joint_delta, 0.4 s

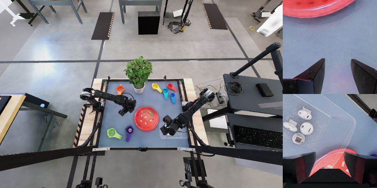R joints 41 87 62 -44 9 99, -206 -187 131, -12 36 -93, -48 79 37, 51. L joints -2 97 59 -45 2 37, -15 146 61, -5 -15 -99, -78 62 -6, 33. Camera -301 19 1035, 43 0 -90, 0 -100 0

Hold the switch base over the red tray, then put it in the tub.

R481452458567513387501 L526476479482498567501
